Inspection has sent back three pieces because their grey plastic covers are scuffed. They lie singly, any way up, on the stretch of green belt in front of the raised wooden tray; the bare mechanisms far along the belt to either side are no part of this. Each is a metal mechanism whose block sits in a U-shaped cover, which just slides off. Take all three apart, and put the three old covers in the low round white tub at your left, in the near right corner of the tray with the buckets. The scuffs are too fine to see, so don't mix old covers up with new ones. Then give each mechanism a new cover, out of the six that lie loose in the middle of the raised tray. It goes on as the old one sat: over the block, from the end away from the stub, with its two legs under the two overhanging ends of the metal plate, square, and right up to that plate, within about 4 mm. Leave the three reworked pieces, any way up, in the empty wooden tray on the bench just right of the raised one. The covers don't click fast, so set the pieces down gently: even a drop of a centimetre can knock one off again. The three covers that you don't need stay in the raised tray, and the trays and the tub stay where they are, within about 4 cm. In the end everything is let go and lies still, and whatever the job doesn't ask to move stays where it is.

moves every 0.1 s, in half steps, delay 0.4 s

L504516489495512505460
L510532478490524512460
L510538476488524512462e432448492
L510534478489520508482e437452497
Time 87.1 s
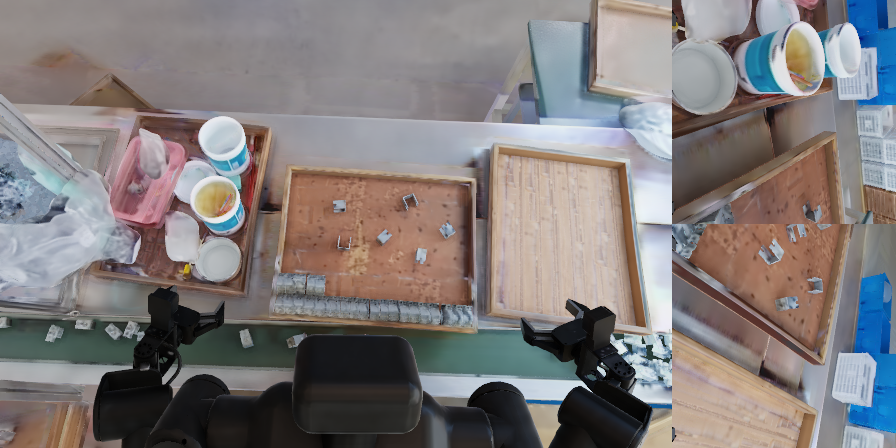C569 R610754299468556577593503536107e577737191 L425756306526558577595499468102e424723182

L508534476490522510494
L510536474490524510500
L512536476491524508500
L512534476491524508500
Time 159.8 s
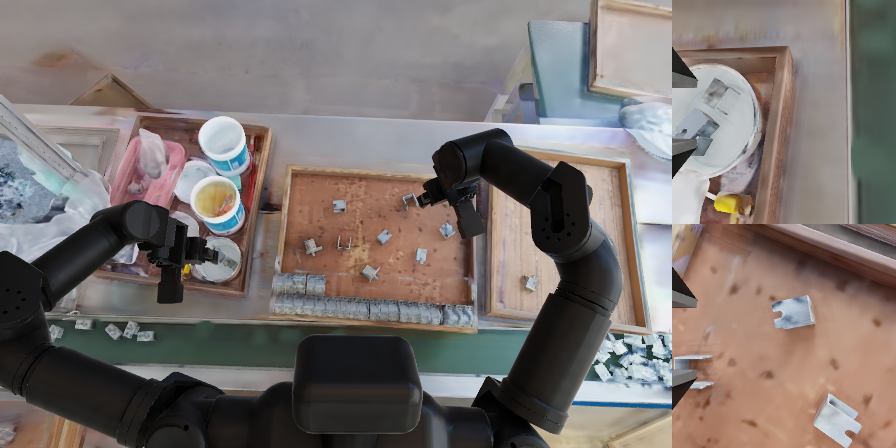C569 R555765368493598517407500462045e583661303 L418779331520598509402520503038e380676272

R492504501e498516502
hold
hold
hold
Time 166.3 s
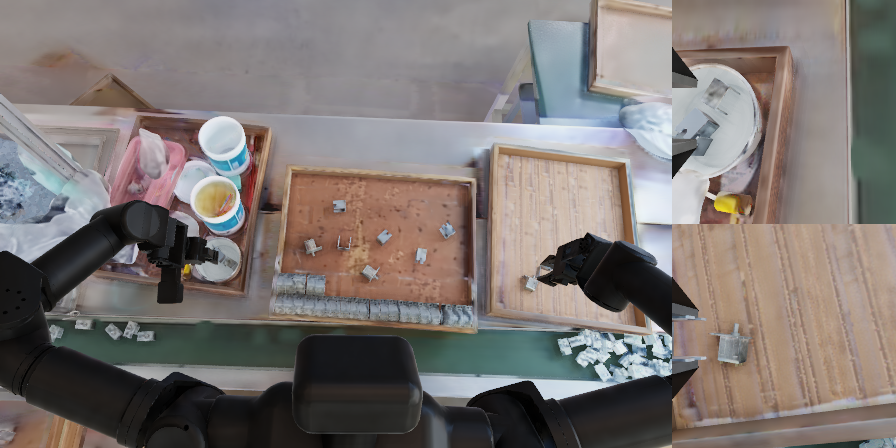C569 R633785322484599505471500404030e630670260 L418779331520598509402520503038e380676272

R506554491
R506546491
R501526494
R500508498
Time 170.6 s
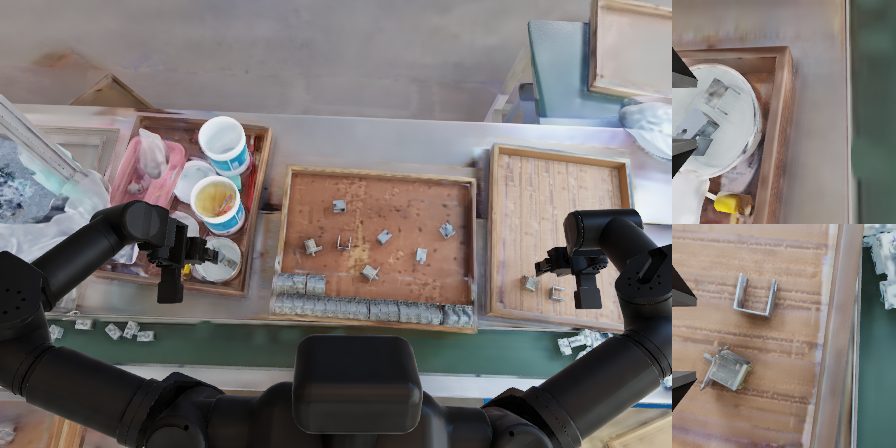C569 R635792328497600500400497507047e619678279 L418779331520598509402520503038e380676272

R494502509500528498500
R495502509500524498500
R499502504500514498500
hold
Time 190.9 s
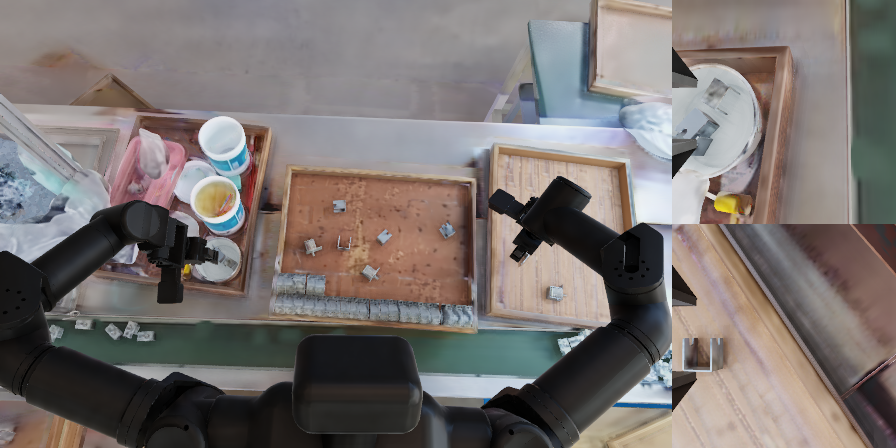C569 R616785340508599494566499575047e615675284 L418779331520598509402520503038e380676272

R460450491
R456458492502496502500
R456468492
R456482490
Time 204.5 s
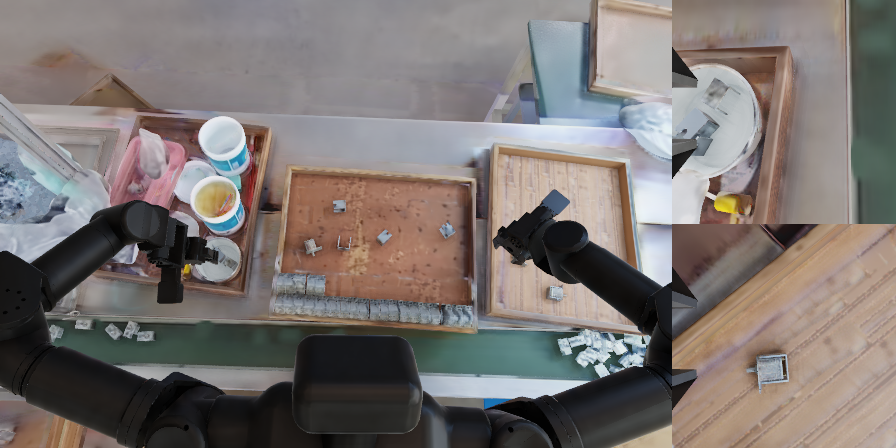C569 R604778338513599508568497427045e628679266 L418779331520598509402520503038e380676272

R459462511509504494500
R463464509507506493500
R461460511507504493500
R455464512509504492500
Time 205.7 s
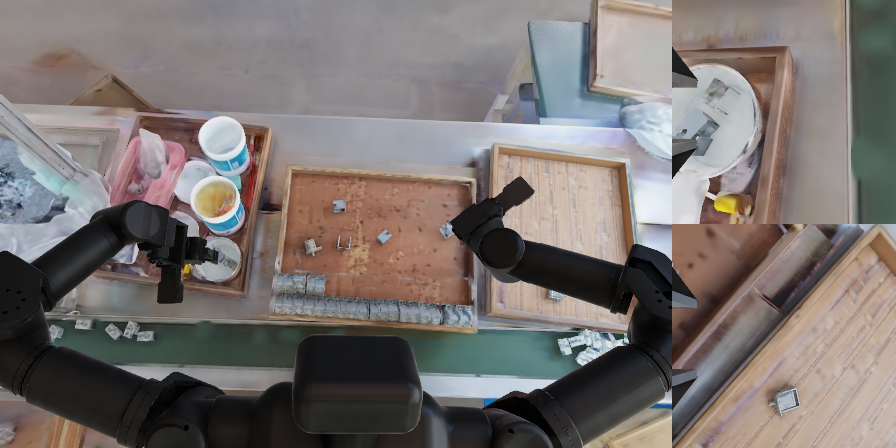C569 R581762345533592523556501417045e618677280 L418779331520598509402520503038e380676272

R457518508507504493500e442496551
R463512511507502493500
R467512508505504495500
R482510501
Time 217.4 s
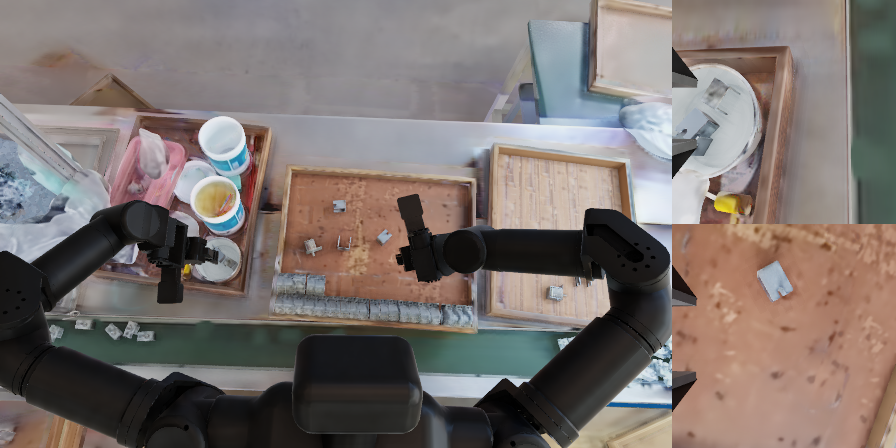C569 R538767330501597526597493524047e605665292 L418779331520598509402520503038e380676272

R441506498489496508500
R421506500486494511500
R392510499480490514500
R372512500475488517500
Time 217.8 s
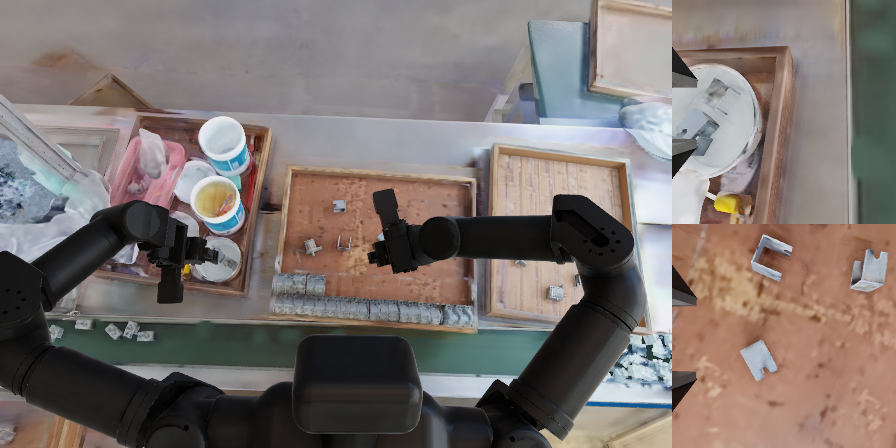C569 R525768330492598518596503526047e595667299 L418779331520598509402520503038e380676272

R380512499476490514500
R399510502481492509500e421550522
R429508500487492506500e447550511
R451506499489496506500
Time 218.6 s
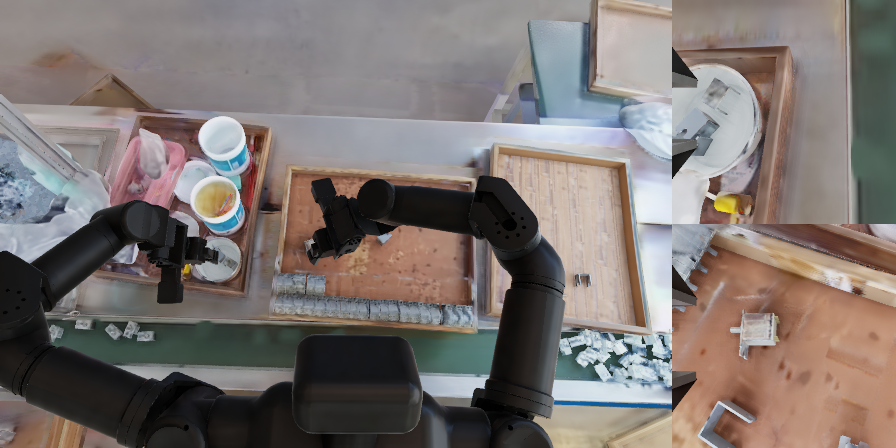C569 R489771330477597492591525533047e571678308 L418779331520598509402520503038e380676272

R493514507504500501478
R489528516509500503478
R490538510506500501486
R491540504e491544497
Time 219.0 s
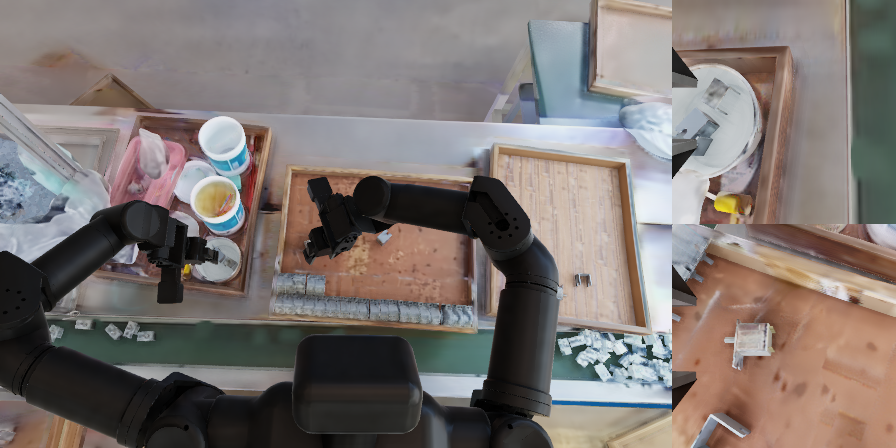C569 R489771330476597492591525533047e569680308 L418779331520598509402520503038e380676272

R492536499e493546497
R489530496
R493514497
R498504498
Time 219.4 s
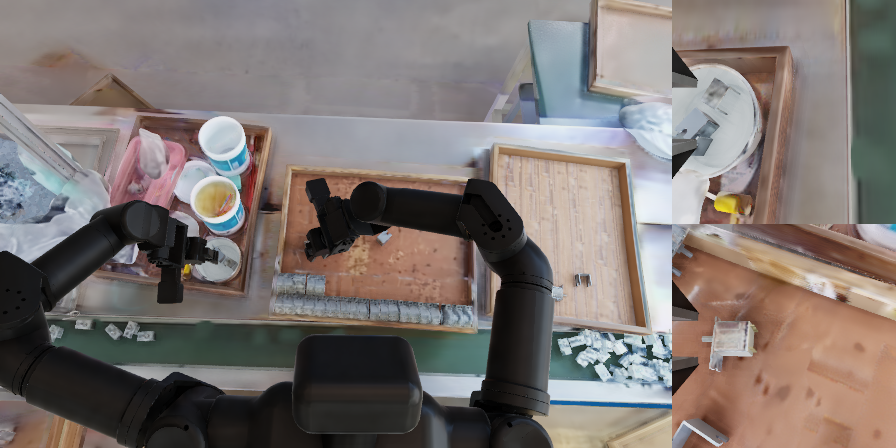C569 R487778333476597496591524534026e567683308 L418779331520598509402520503038e380676272

hold
hold
R500500500500500500474
R500500500500500500474
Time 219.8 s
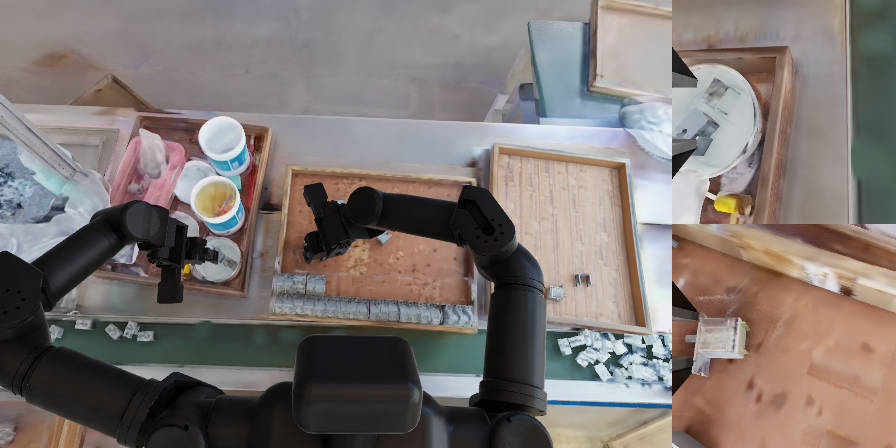C569 R485781333475597496591525534026e566688308 L418779331520598509402520503038e380676272

R500500500500500500486
R500500500500500500495
R500500500500500500495
R500500500500500500495
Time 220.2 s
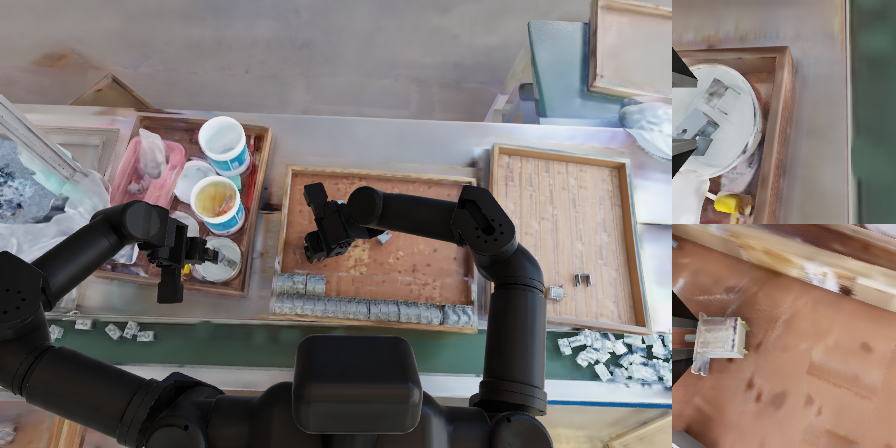C569 R485781333475597496591525533006e566688308 L418779331520598509402520503038e380676272

R500478500
R500454500
R522442500
R546448498
R588464493e592484482
R617476485e612488468
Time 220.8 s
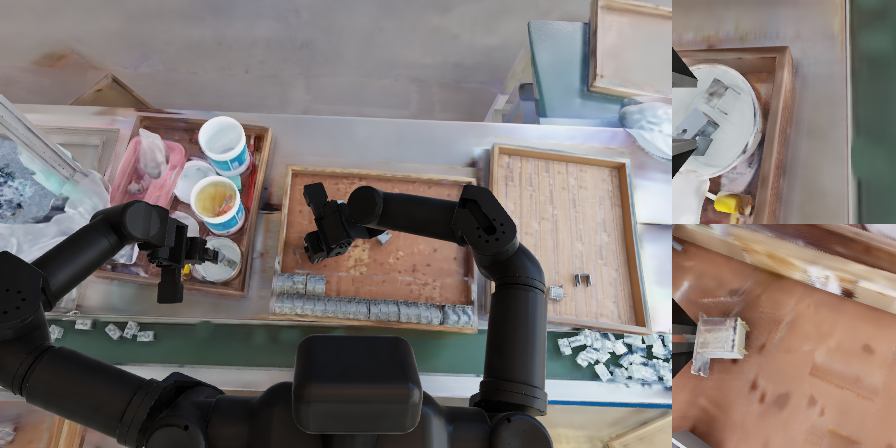C569 R486776332475597495591525533006e571685308 L418779331520598509402520503038e380676272

R619486483498504500495
R605486483
R577488488
R554492495500504498495
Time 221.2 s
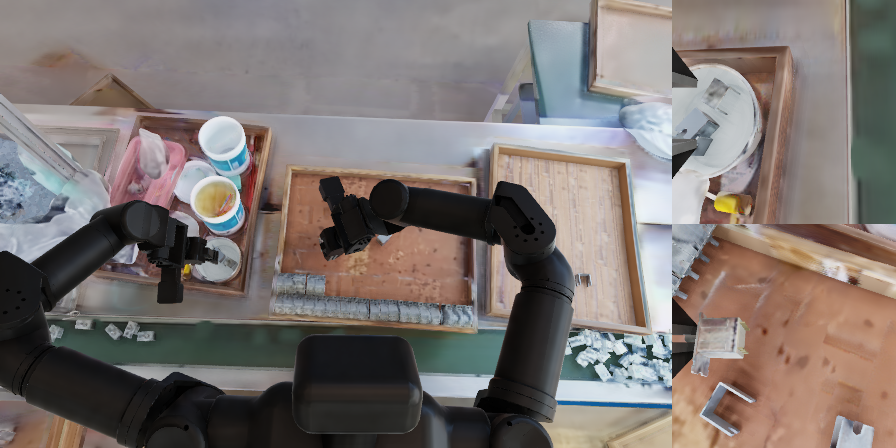C569 R502770331475597496591525534006e583681305 L418779331520598509402520503038e380676272

R555492492
R571490489
R587488489500504500495
R595488487500506500495
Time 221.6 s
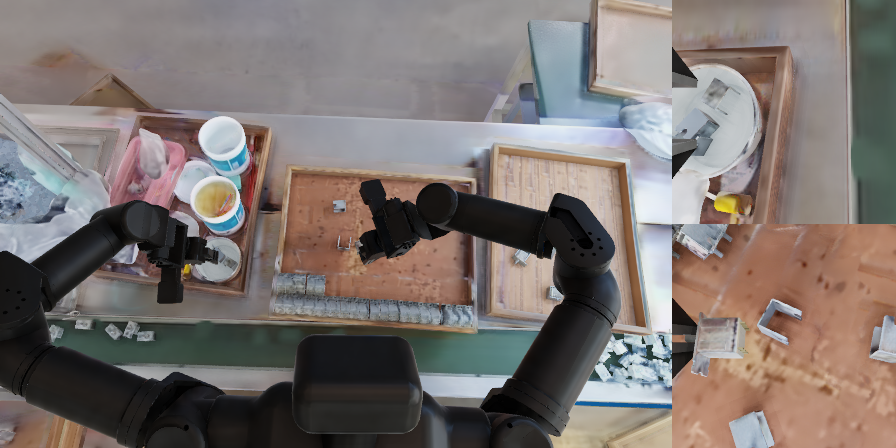C569 R519768328475597495592525532006e599679297 L418779331520598509402520503038e380676272

R578490490
R552492493500504500495
R554492493
R570492492500504500495
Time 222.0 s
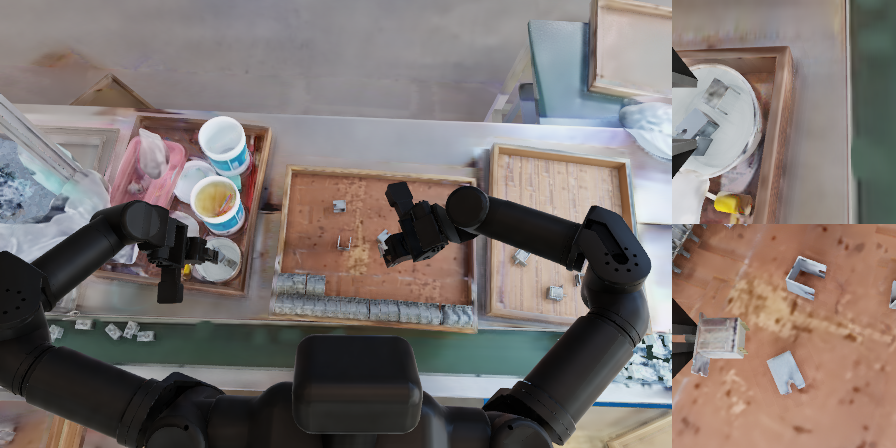C569 R538766325476597496593524529006e610677289 L418779331520598509402520503038e380676272

R601488488500510500495
R627484484500512500495e555482421
R637484484500512500495e550484416
R638482486502512498495
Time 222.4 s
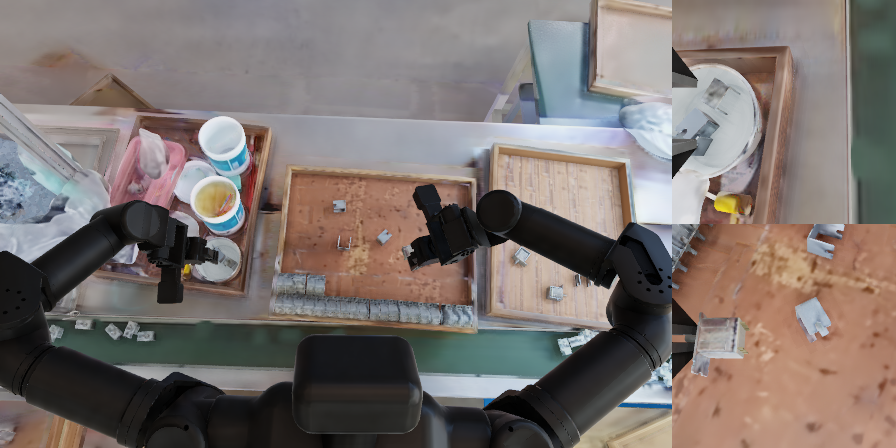C569 R549765324476597496593525527006e618676281 L418779331520598509402520503038e380676272

R620492487502514500495
R598500489500512500495
R566504492500508500495
R544506498502506500495
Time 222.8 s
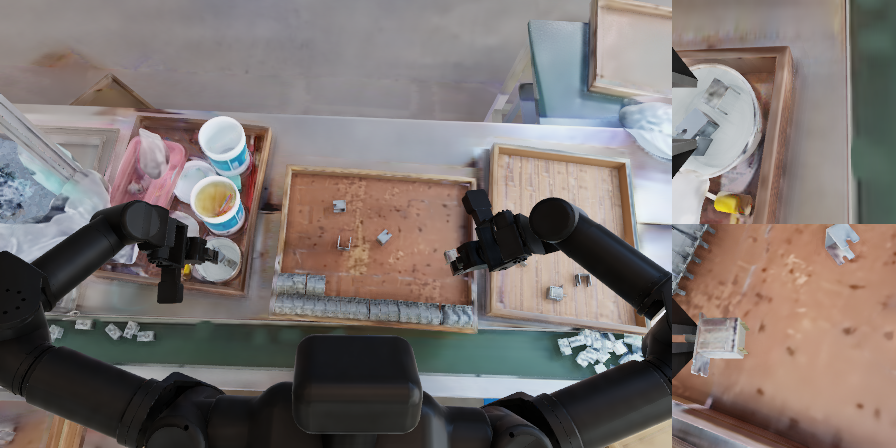C569 R576762320476597497595524521006e627674267 L418779331520598509402520503038e380676272

R550516493500506500495
R563524489500510500495
R569528488500512500495
R569528488500510500495
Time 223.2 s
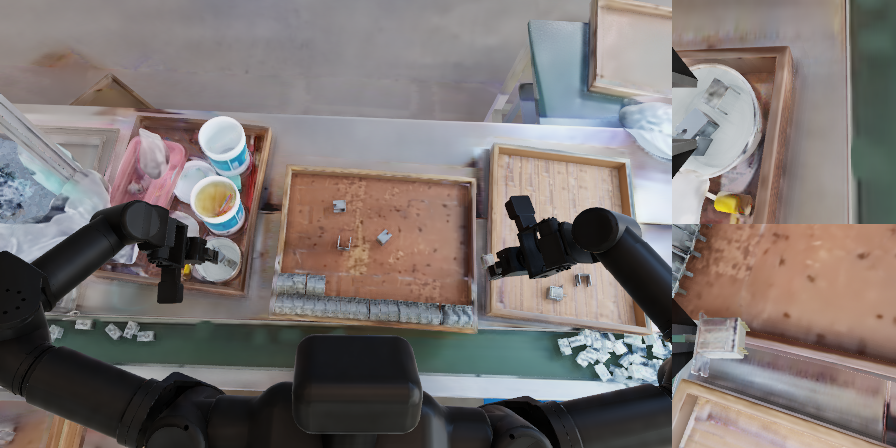C569 R591763318476597499596524515006e631675257 L418779331520598509402520503038e380676272

R557524490498508500495
R543520490498506500495
R561526489500510500495
R585536485500514500495
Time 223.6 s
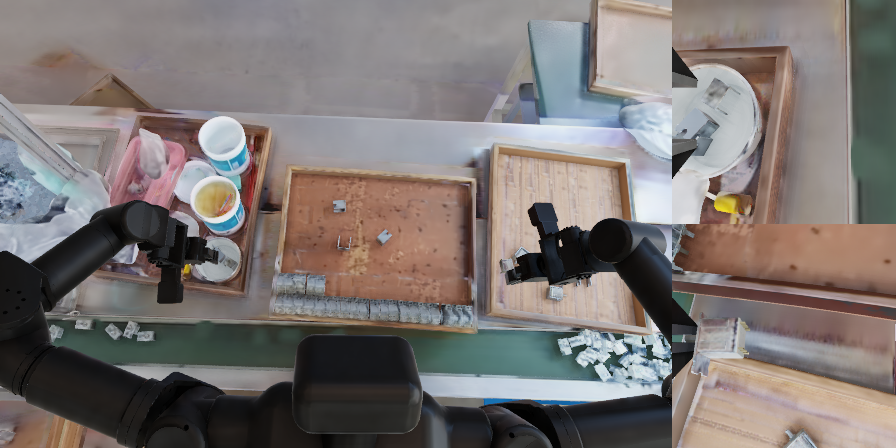C569 R606769316476597501597524508006e632677253 L418779331520598509402520503038e380676272

R586538483500514500495
R573532485500512500495
R557524488498510500495
R545520490498508500495
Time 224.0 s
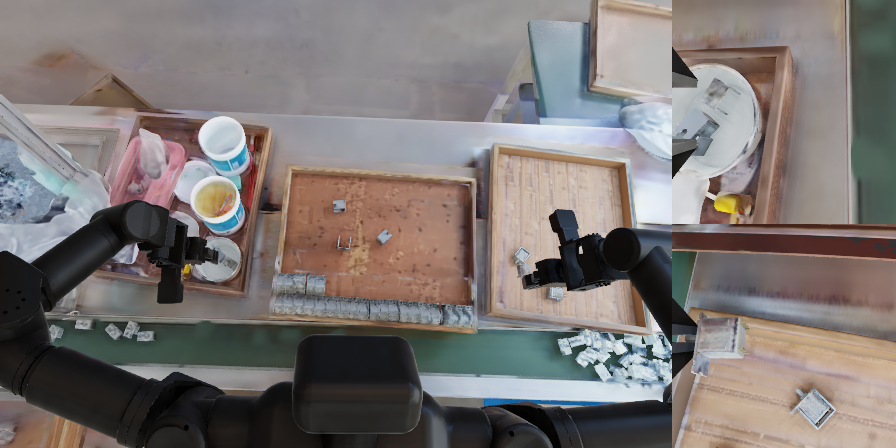C569 R620775313476597502597524501006e633678250 L418779331520598509402520503038e380676272

R565530488500512500495
R591540484500516500495
R614550476500520500495
R618552477500522500495
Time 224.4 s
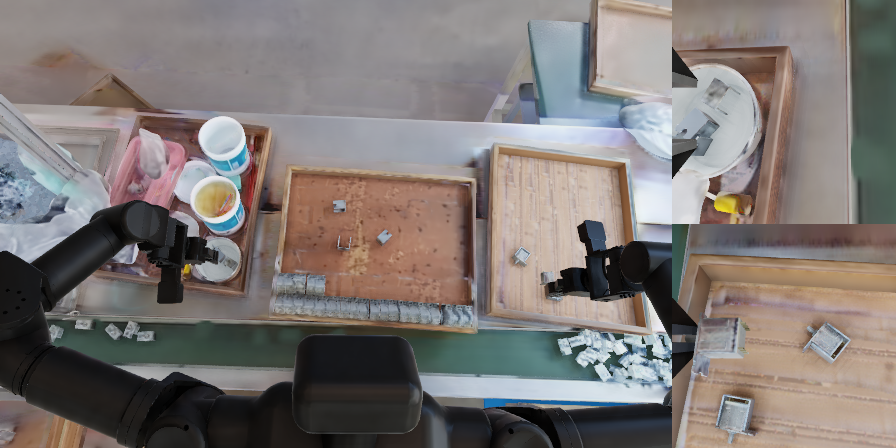C569 R632780312475597504597525495006e633680250 L418779331520598509402520503038e380676272

R597558475498518498495
R569562480497512496495
R534554486498506498495
R512546488
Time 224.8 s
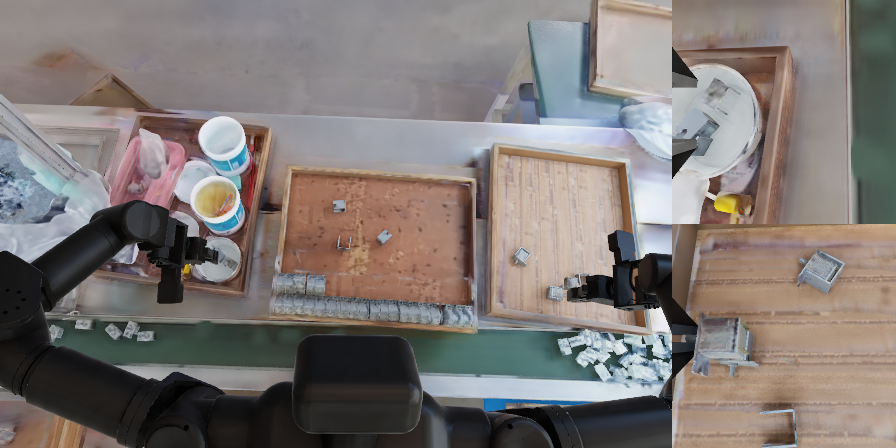C569 R651788309474596509595527483006e631683254 L418779331520598509402520503038e380676272

R501526494
R501508496
hold
hold
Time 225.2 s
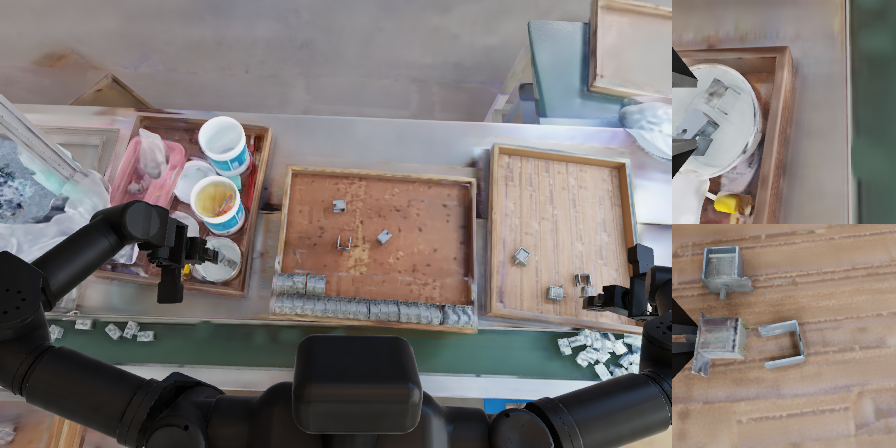C569 R660799307476597509594526478006e628689262 L418779331520598509402520503038e380676272

hold
hold
R506508509
R511516518
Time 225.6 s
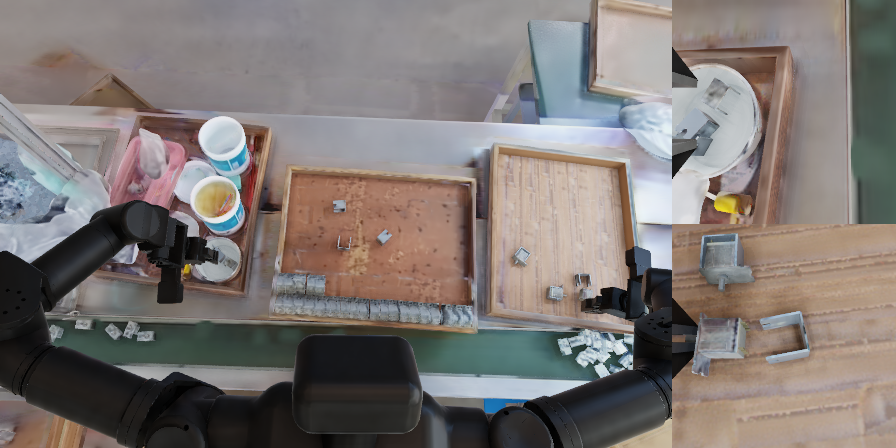C569 R660800306476597509594526478006e627692264 L418779331520598509402520503038e380676272

R507514517500498498495
R502506512499496496495
R504500509501490496495
R508500509501484496495
R505500507502482498495
R507500507502482498495
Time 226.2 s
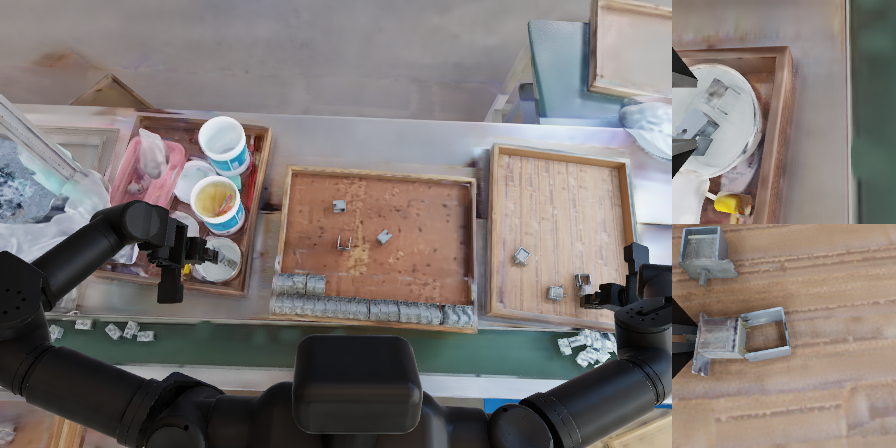C569 R661802310477597509595525480006e624695268 L418779331520598509402520503038e380676272

R510500512502484498495
R510502521501484496495
R507502525499492496495
R503502526
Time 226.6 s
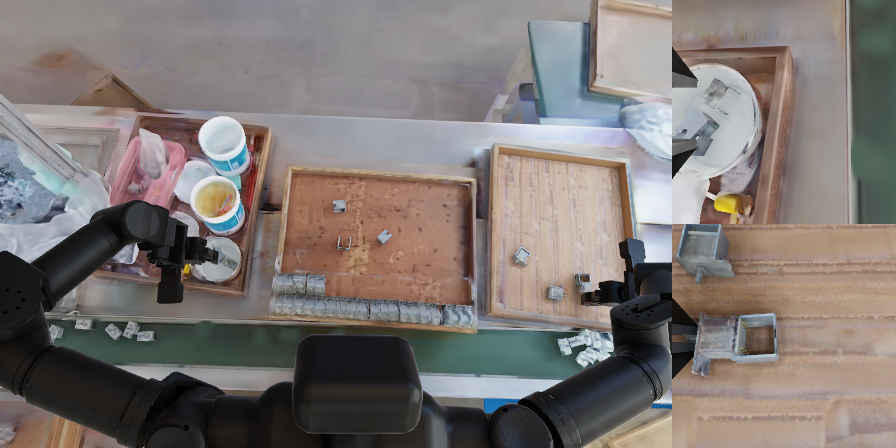C569 R663802312477597508597524492006e623696269 L418779331520598509402520503038e380676272

R502502514
R502504502
hold
hold
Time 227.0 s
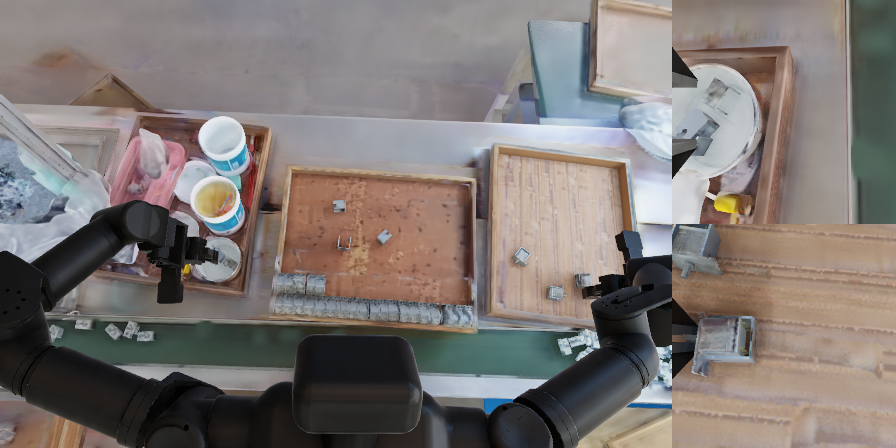C569 R663802317478597506598522498006e619700273 L418779331520598509402520503038e380676272

hold
hold
R500502500
R500504500
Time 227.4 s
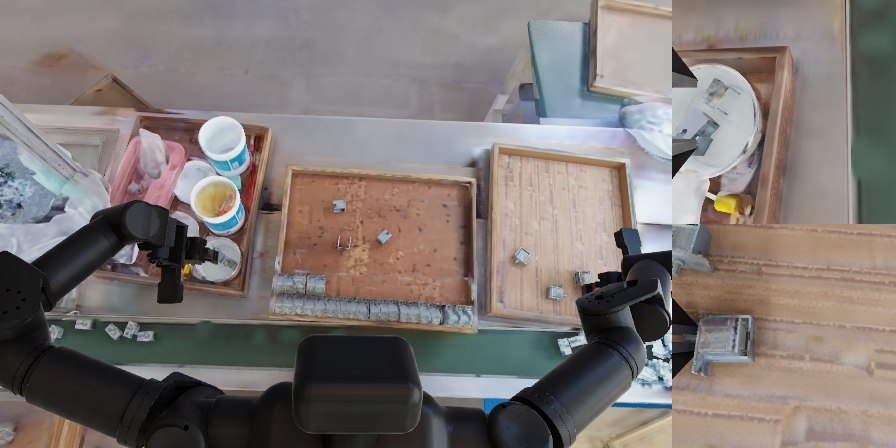C569 R664802317479597506598522498006e617703275 L418779331520598509402520503038e380676272

R500504500e500500500
hold
Re506494497
Re506492497
Re506492497
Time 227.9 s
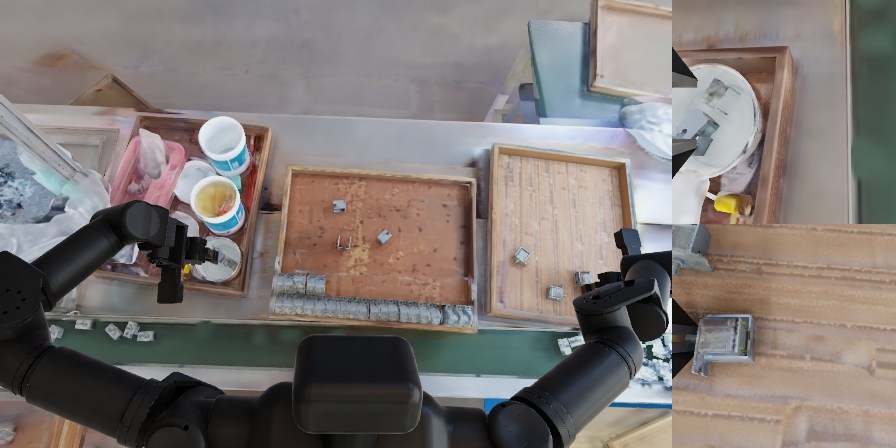C569 R664802317478597506598522498006e616704275 L418779331520598509402520503038e380676272

Re507492495
R502500498500500498523e506492497
R500500500500500500523e506492497
R500498500500498500518
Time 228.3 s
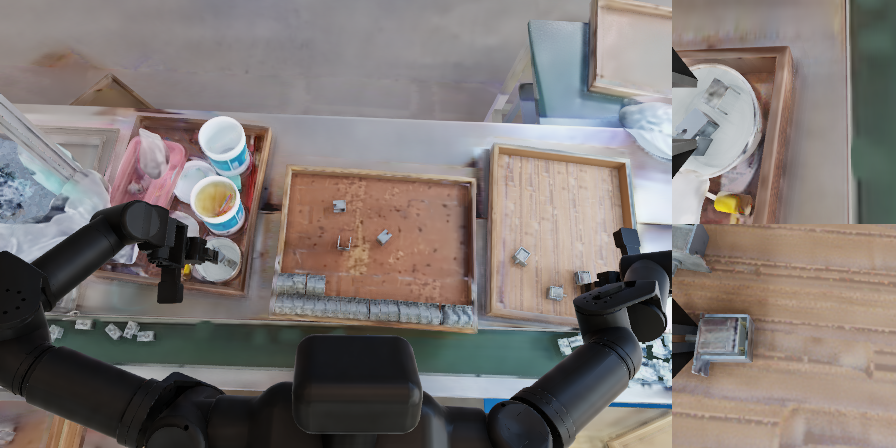C569 R664803317478597506598522498006e616704275 L418779331520598509402520503038e380676272

R500502502502500498505e504496497
hold
Re496504503
Re494506503
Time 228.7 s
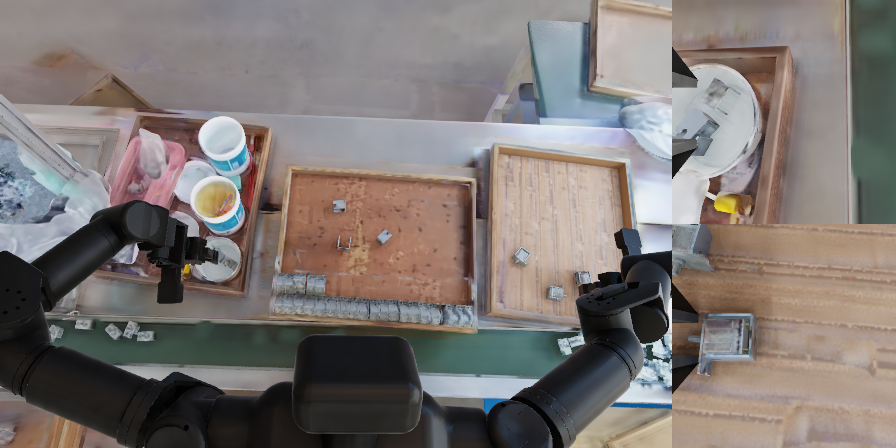C569 R664803317479598506598521498027e617703275 L418779331520598509402520503038e380676272

Re496506503
R497472494e531452480
R498444488e553418458
R482412489
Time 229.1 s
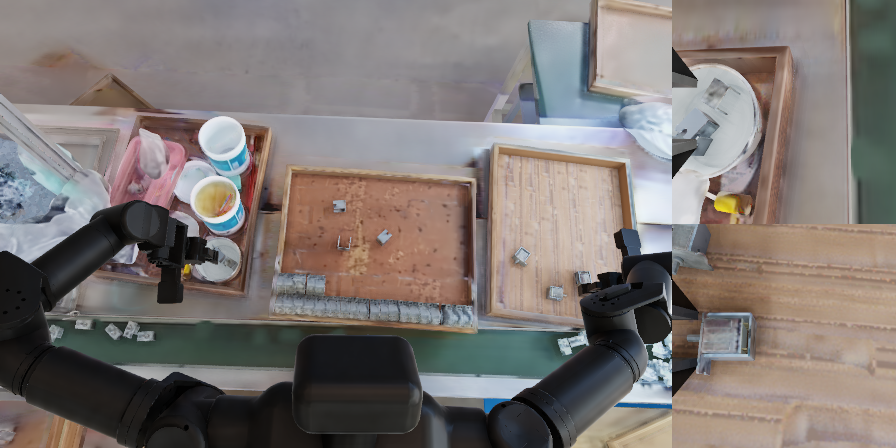C569 R664802317479598507598521498028e620699273 L418779331520598509402520503038e380676272

R459402489
R459422495503500506500
R465448498503500506500
R479478498
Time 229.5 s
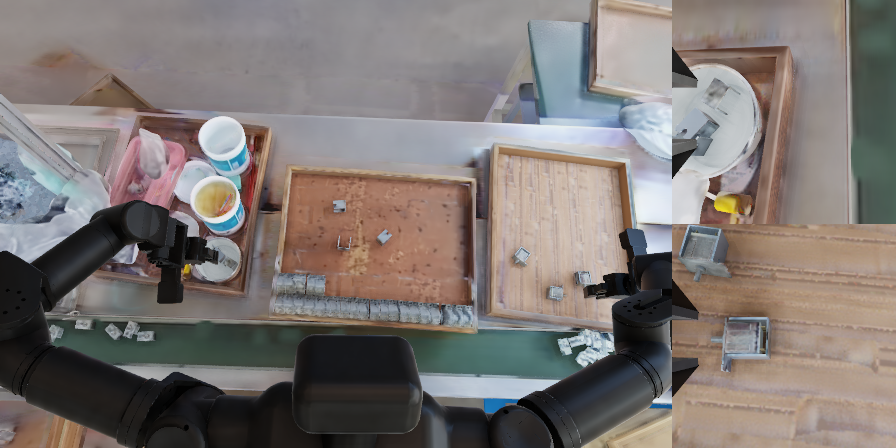C569 R664793314481598505598519498028e625690267 L418779331520598509402520503038e380676272

R491496497
R495504497
R495504495
R495504495
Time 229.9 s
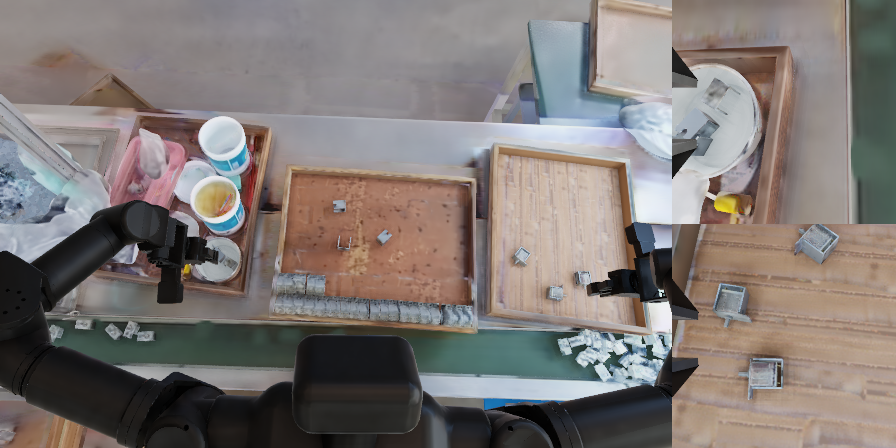C569 R658781313479598506598521498028e631680257 L418779331520598509402520503038e380676272

R495504495
R497502496
hold
hold
hold
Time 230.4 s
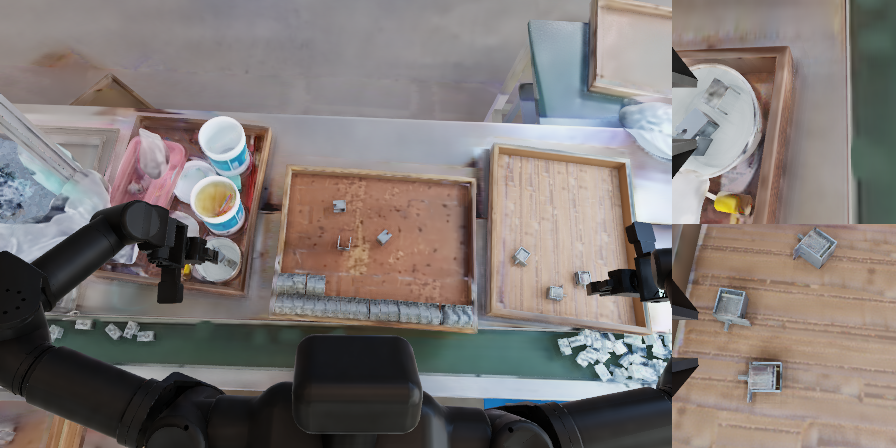C569 R658781313479598506598521498028e631680256 L418779331520598509402520503038e380676272

hold
hold
hold
hold
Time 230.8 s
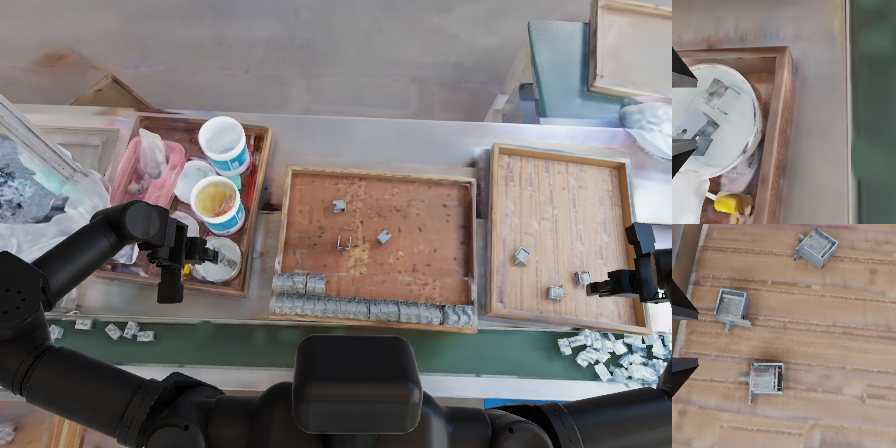C569 R657781313479598506598521498028e631680256 L418779331520598509402520503038e380676272

hold
hold
hold
hold
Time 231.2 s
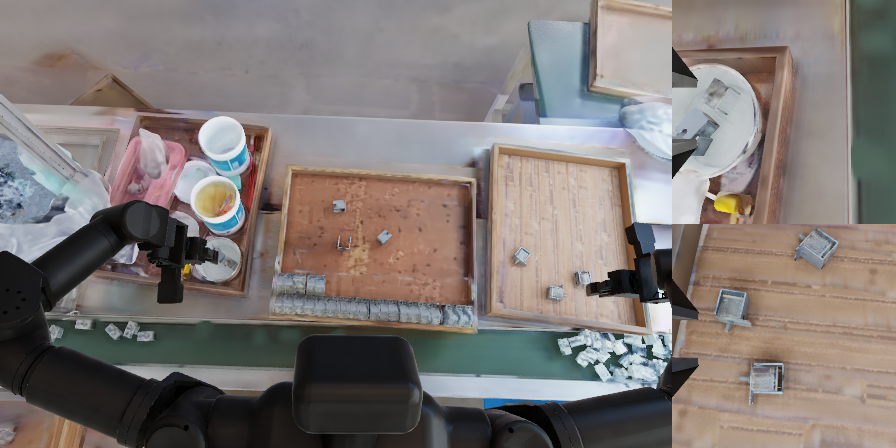C569 R657781313479597506598522498028e631680256 L418779331520598509402520503038e380676272

hold
hold
hold
hold
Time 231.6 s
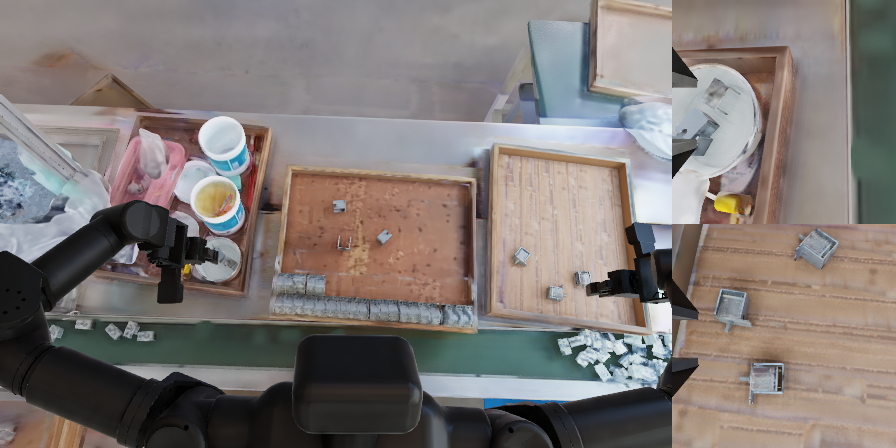C569 R657781313479597506598522498028e631680256 L418779331520598509402520503038e380676272

done
